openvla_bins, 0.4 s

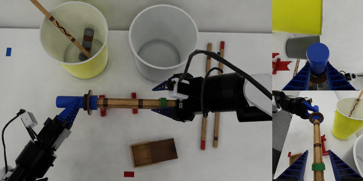R 51 25 787, -83 10 54, 5 -96 26, 55. L -168 33 838, 51 -84 20, -1 -24 -97, 35. Camera 1034, 0 -24 -97

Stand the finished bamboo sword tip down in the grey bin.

200 112 96 115 119 159 135 91 90 74 154 107 145 50
